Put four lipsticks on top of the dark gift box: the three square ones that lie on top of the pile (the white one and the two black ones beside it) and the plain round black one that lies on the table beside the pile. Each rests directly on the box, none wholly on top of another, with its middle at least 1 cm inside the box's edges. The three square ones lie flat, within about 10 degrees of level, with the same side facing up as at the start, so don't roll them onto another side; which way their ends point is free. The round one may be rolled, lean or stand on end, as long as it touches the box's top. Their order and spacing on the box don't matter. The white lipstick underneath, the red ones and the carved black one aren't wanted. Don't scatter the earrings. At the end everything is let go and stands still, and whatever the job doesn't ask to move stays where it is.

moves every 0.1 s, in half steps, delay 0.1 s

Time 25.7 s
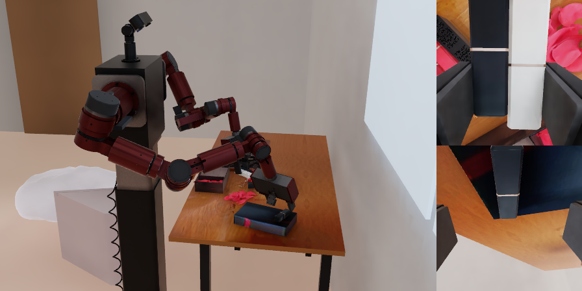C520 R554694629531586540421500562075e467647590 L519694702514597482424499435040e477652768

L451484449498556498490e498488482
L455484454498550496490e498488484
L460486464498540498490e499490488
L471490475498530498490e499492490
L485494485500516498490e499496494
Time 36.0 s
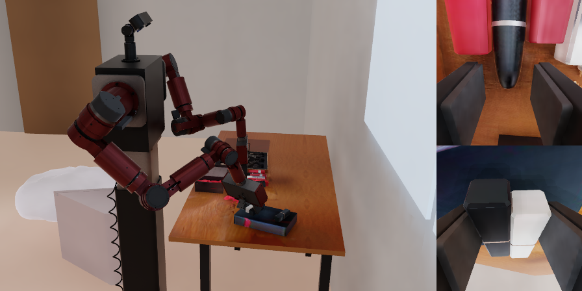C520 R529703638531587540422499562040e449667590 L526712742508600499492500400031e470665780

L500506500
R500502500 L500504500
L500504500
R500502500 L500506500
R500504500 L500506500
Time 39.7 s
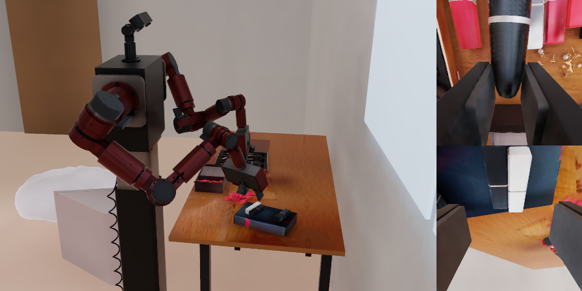C520 R529689638531587540421500562055e454663590 L525698732508600497473499404017e475658774

L470476380496572500490e518452456
L462474377498578498490e517444452
L457474386500578496490e513440450
L454474400502572496490e509440453
L456478418504564498490e506442455
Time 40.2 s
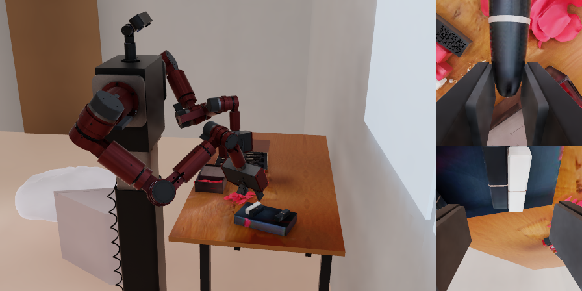C520 R529689638531587540421500562055e454663590 L513692701503600491416498446017e479645763

L462482435504554498490e502450464
L471486455502540496490e499462474
L486492475500522498490e499480486
L495496492500508500490e499492494
hold
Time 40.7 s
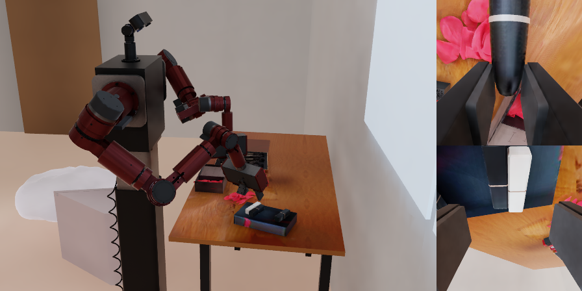C520 R529689638531587540421500562055e454663590 L507690691502600491403500475017e479636757

hold
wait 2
R499502506500496500500e502500502
R492506525498484500500e507496511
R485510548496468502500e516490521
R476512567496458502500e521484530
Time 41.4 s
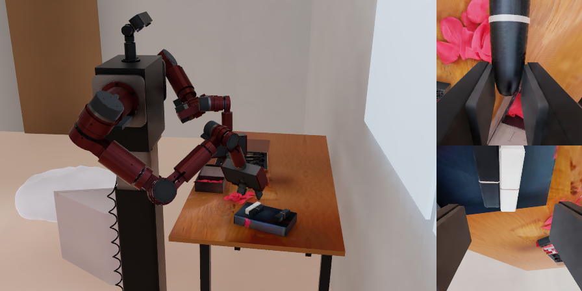C520 R527690644524587542414500551055e456661593 L507690691502600491403500475017e479636756

R471512577498450502500e524482536
R464512584498444502500e526478540
R460508582500442500500e524476542
R459504576502444500500e522476542
R462500568504450500500e520476538
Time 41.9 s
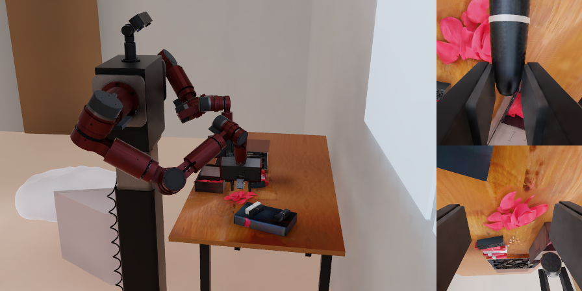C520 R517693665499588548400499500055e462656602 L507690691502600491403500475017e479636756

R467498555504458500500e515478533
R474498539502468498500e510484525
R484498524502482498500e506490516
R495500509502494500500e503496506
hold
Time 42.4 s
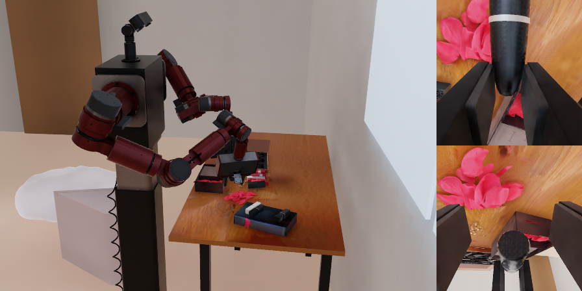C520 R511693674488586549403500476055e465652608 L507690691502600491403500475017e479636756

hold
hold
hold
R496488517
R491476533
R491478533
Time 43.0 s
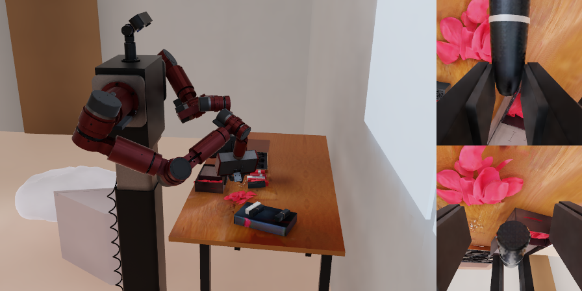C520 R510690678488586549403500476055e465652609 L507690691502600491403500475017e479636756

R493482527
R495490515
R498496504
hold
hold
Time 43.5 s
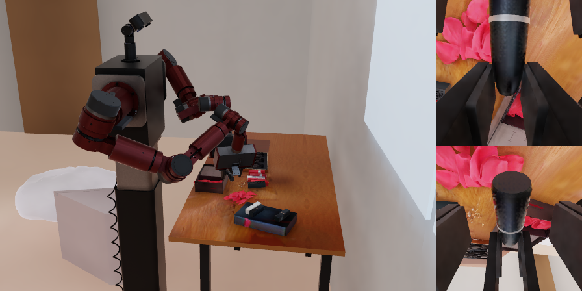C520 R509688681488586549403500475055e466650612 L507690691502600491403500475017e479636756

hold
R500500500498500500460
R500500500498500500460
R500500500500500500473
R500500500500500500491
R500500500500500500492
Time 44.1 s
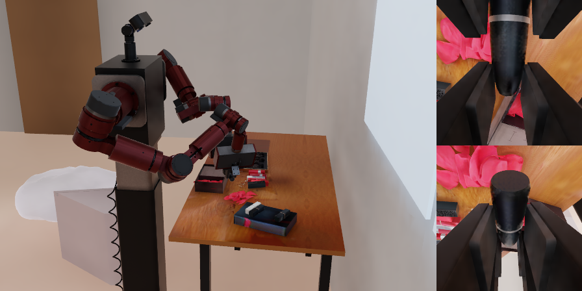C520 R509688681488587548403500475019e466650612 L507690691502600491403500475017e479636756

R500500500500500500493
R500500500500500500493
hold
hold
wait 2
L500500500500500500528
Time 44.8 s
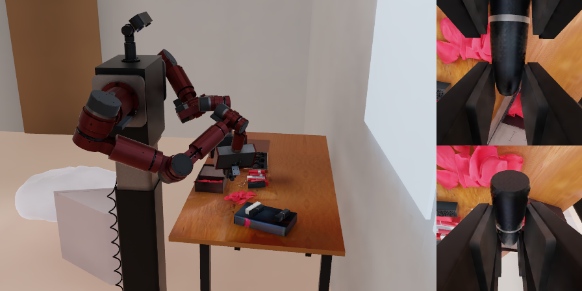C520 R509688681488587548403500475019e466650612 L507690691502600491403500475017e479636756

L500500500500500500528
L500500500500500500515
hold
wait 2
L499492508
L496482517
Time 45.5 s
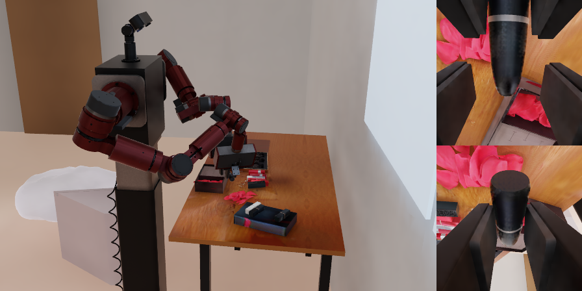C520 R509688681488587548403500475019e466650612 L507689691502600491403500476045e480637758

L492468537
L487454553
L487454557
L487456557
L490468543
